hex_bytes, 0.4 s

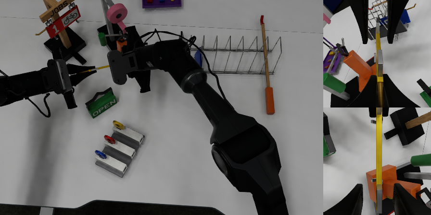R -97 802 479, -52 77 36, -22 -53 82, 32. L -185 799 453, 83 34 45, 22 53 -82, 5. Camera 954, 0 92 40, 100 0 0

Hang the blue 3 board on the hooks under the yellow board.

7EA8005FF7EB7EE85BA1881B7FE7FB8018237FDFFF
